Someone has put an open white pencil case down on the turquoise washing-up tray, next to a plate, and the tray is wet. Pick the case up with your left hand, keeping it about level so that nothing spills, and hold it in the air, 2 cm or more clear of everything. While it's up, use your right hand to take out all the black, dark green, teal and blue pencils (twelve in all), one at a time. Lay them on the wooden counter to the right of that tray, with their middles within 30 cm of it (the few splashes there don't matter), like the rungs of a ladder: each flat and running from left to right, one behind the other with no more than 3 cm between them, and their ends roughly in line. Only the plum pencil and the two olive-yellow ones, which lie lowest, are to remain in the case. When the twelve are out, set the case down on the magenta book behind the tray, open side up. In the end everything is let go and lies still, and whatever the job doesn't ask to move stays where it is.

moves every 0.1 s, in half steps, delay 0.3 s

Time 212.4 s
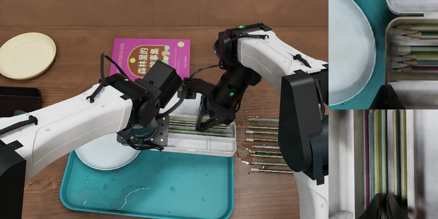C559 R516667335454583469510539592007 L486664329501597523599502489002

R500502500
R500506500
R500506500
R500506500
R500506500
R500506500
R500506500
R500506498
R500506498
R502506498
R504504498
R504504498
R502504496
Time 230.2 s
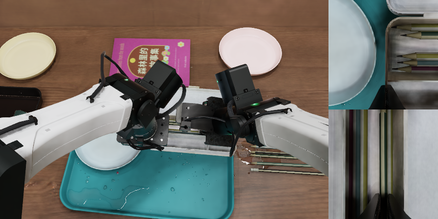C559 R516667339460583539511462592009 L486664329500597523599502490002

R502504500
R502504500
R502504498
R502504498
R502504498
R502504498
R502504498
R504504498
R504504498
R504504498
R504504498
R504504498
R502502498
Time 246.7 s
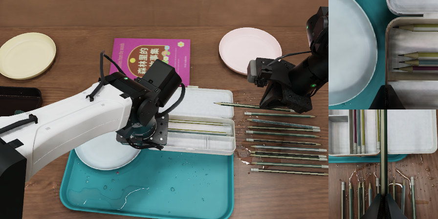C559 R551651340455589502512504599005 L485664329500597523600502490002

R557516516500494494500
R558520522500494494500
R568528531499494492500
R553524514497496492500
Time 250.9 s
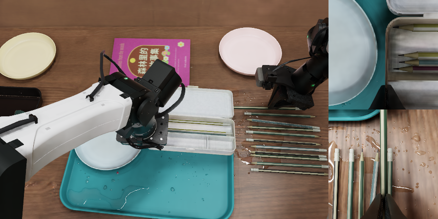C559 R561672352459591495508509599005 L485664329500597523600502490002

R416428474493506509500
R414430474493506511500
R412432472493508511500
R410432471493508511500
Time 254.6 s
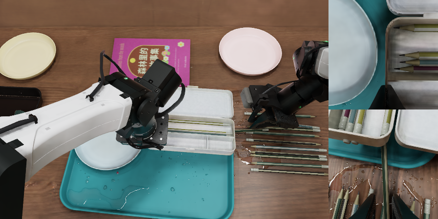C559 R549673340444583493492503600018 L485664329500597523600502490002

R500494506502502506500
R500494506504502506500
R500494506
R500494502
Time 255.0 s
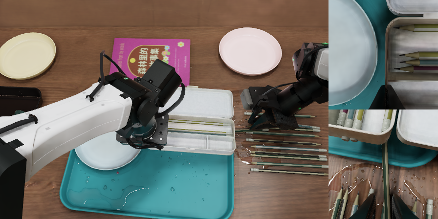C559 R549674340444583493492503600018 L485664329500597523600502490002

R500496500
hold
hold
hold
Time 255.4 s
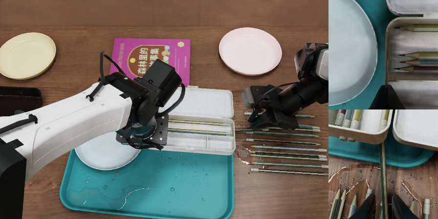C559 R549673341442582494493502600018 L485664329500597523600502490002

hold
hold
hold
hold
hold
R500496502
hold
R500496502
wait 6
R490500503500494500500
R480502503500490500500
R479510508500490500500
R479516508498492500500
R482518505498494500500
R488524505496496500500
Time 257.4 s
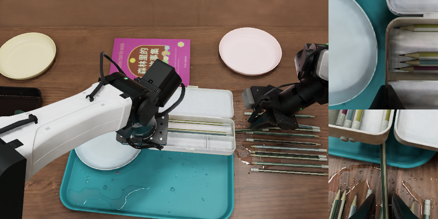C559 R549673340442581494492501600018 L485664329500597523600502490002

R492530505494496500500
R492534503492496501500
R492536505494496500500
R492534507
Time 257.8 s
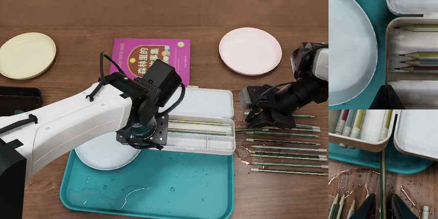C559 R547673341442581494490500599018 L485664329500597523600502490002

R492528507
R492524505
R492522503
R492520505
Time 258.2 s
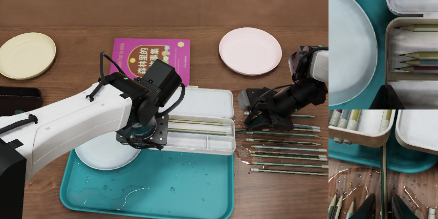C559 R547676340442581492490503599018 L485664329500597523600502490002

R492520503
R492516503
R496508502
R500502504
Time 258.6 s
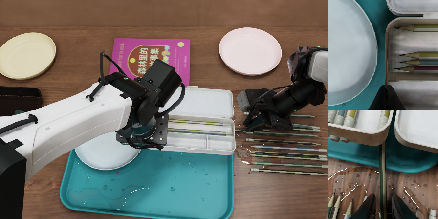C559 R547678341442581491489503599018 L485664329500597523600502490002

hold
hold
hold
hold
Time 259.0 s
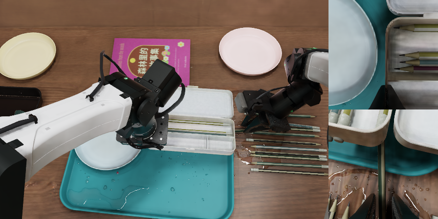C559 R546679341442581490488504599018 L485664329500597523600502490002

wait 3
R500502500
R500502500498500498495
R500502498498502500495
R500502500498502500494
R500500498498502500495
R500500498498500500495
R500500498500500500495
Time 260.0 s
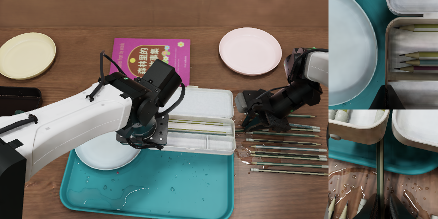C559 R546679341442581490488504599012 L485664329500597523600502490002

R500500500500500500495
hold
hold
hold
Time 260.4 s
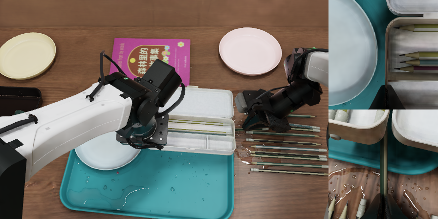C559 R546679341442581490488504599005 L485664329500597523600502490002

R500500500500500500507
hold
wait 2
R500494500502500496500
R502488500505502492500
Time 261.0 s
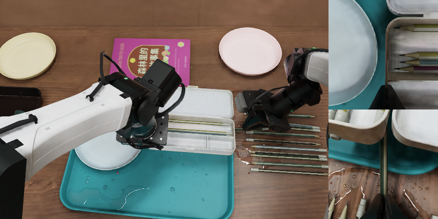C559 R546679341442581490488504599005 L485664329500597523600502490002

R520478501506502479500
R538468499506500469500
R564468499504502470500
R583468506504504472500
R585468512506504475500
R594470523509512483500
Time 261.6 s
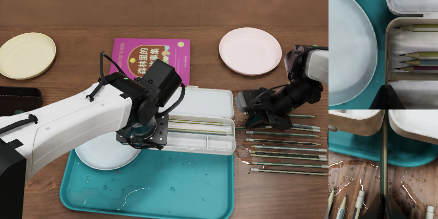C559 R549679342449586491488503599005 L485664329500597523600502490002

R594474527507518489500
R595478531504524494500
R570488519500518496500
R554508526498516498500
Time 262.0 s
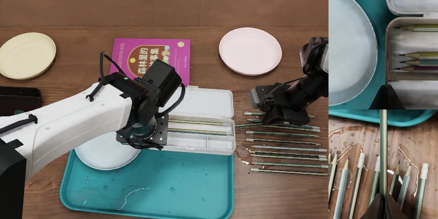C559 R561676344458591494493503600005 L485664329500597523600502490002

R547514533496514500500
R545516539496514500500
R544512531496514500500
R534506524498512500500
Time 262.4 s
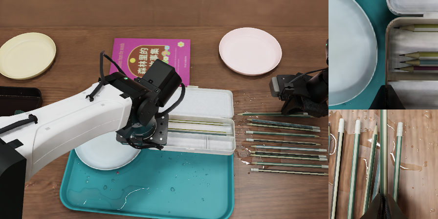C559 R572675350460592501502500600005 L485664329500597523600502490002

R523510514498510500500
R515514507496506500500
R512518503496506502500
R512518503
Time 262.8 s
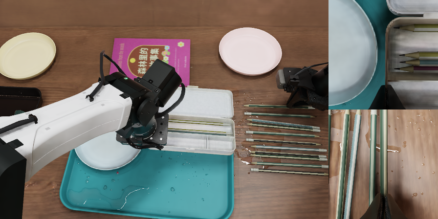C559 R577678356460592503507500600005 L485664329500597523600502490002

R512514503
R512512505
R510512503
R510512501
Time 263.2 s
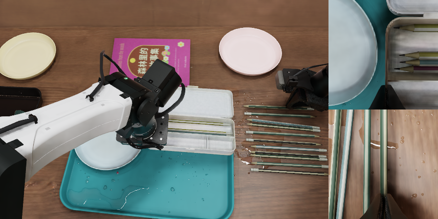C559 R578681357460591501508502600005 L485664329500597523600502490002

R510508501
R510508497
R510506497
R510506497
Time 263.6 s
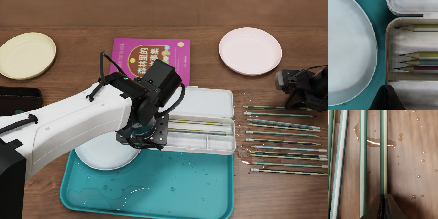C559 R578682358460591502508502600005 L485664329500597523600502490002

R508506497
R510506497
R508504497
R506504498
R504504498
R502504498
R502504498
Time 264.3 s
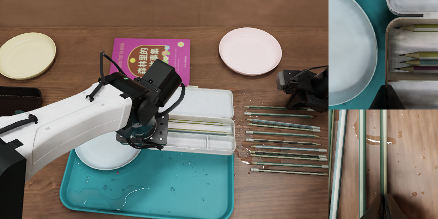C559 R579683358459591502510502600005 L485664329500597523600502490002

R502504498
R502504498
R502504498
R484478495500500498522
R465450491500498498521
R447426488502498498511
R435396491508498495500
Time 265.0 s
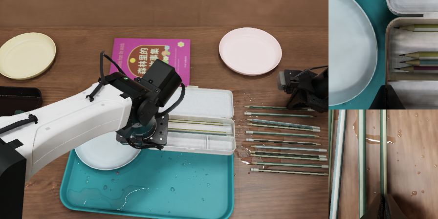C559 R579683358459591502510502599010 L485664329500597523600502490002

R419390484504496498495
R412402474498498502495
R407428463490498505494
R431450467492500505494
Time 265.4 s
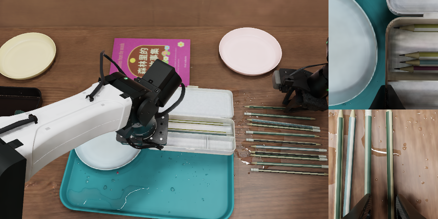C559 R574678356460592501511504599025 L485664329500597523600502490002

R429448467492500505494
R423438464492500507494
R407430461490498507495
R424436472496498506495
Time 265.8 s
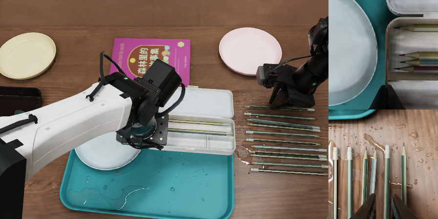C559 R563672352460592495511510599016 L485664329500597523600502490002

R424440470497500508500
R421440462493500509500
R408436455489500511500
R421440468495498510500
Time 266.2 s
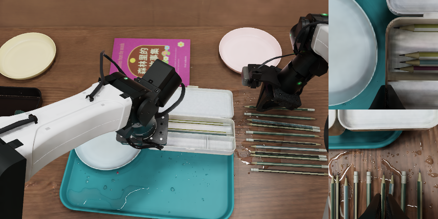C559 R553668348460591489510516598006 L485664329500597523600502490002

R421440466495500510500
R419440462493500511500
R406436455491500511500
R423442464495500510500
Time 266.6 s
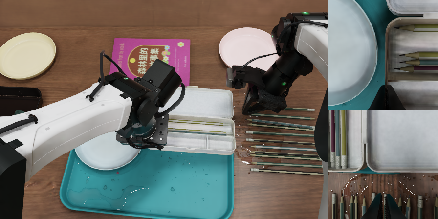C559 R543665344458589483510523597005 L485664329500597523600502490002

R421448464493500511500
R423456464491502511500
R419458464491500511500
R423460466493500511500
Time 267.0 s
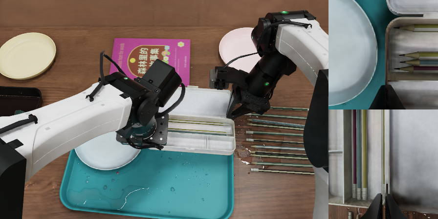C559 R533662340457587477509529595005 L485664329500597523600502490002

R444462472495500510500
R454472477497502508500
R460478481501500508500
R461484483501500508500
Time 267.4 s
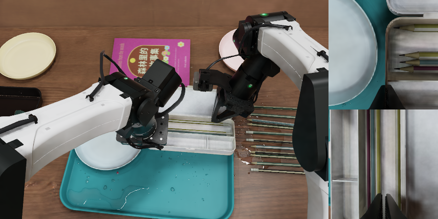C559 R524661337456586473509534594005 L485664329500597523600502490002

R463486483501498508500
R465484483501498508500
R469488482501498508500
R469492482501496508500
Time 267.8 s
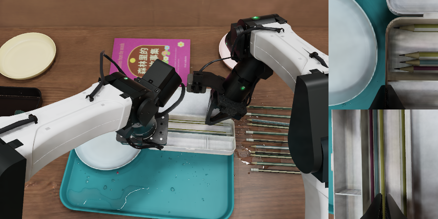C559 R521662336455585472510536593005 L485664329500597523600502490002

R471492484501496508500
R473490484501496508500
R477488482498496506500
R479486482498498506500
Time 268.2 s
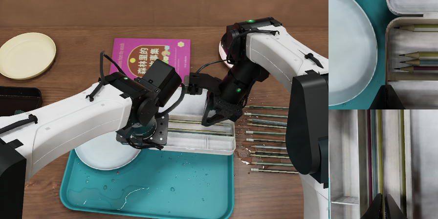C559 R519664337455585473510535593005 L485664329500597523600502490002

R479486482498496506500
R479484482498496506500
R479484482498496506500
R483484487500496506500
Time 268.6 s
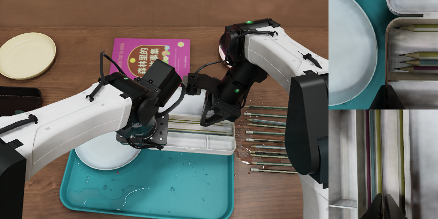C559 R518664337455585473511535593005 L485664329500597523600502490002

R489484493502498506500
R496484498
R498484500
R498484502
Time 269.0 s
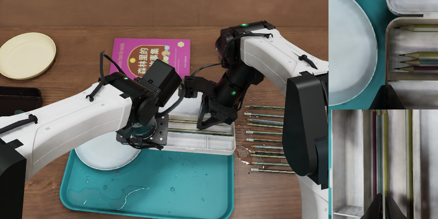C559 R516664335454584471509537593005 L485664329500597523600502490002

R500490502
hold
hold
hold
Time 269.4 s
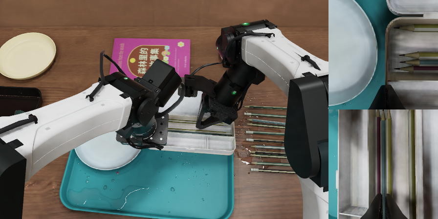C559 R515662335453584472508536593005 L485664329500597523600502490002

R504508494496500498500
R503512490492500499500
R503514490492500497500
R503518490490500497500
R505524488488500497500
R505526488488500497500
R505530488486500497500
R505534486486500495500
R505534488486500495500
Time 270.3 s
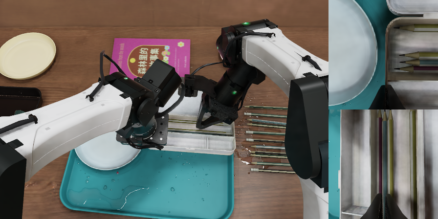C559 R515662334453583472508536593005 L485664329500597523600502490002

R505532488486500497500
R503532488488500497500
R503530490488500497500
R503528490488500497500
R503528490488500497500
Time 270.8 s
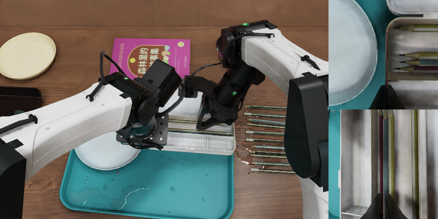C559 R516663334453583471508537592005 L485664329500597523600502490002

R503522492492500497500
R502510498
R502504498
hold
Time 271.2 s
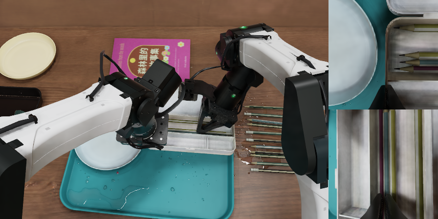C559 R516666333454582467509541591005 L485664329500597523600502490002

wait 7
R502504498
R502504500
hold
hold
hold
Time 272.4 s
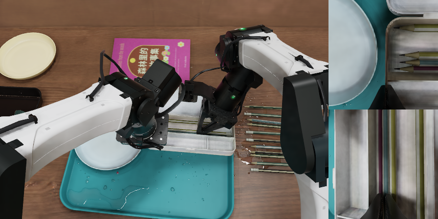C559 R516666332454582467509542590005 L485664329500597523599502490002

R500502502500500500509
R498504504500500500509
R496502506502500500505
R493498509
R493498509
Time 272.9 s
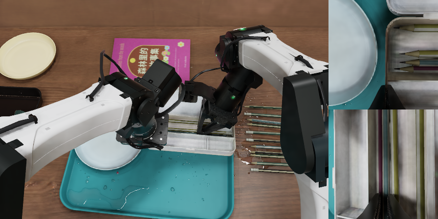C559 R516667332454582466509542590011 L485664329500597523599502490002

R493498509
R493498509
R493498509
R493496509
R495496508
R495494508
R496494506
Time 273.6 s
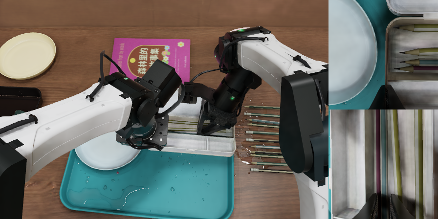C559 R516667332454582466509543590014 L485664329500597522599502490002

R498494504
R498494504
R498496502
R498496502
